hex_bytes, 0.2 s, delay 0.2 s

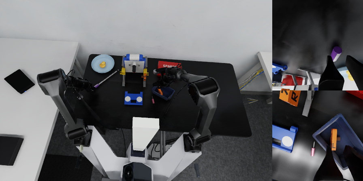R 180 881 494, -12 98 17, 96 7 28, 27. L -301 944 523, 37 86 35, -69 1 72, 33. Camera 988, 2 89 46, 100 -2 0

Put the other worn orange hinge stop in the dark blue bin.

85B74681D85299988FAAD800800800800800800A7A
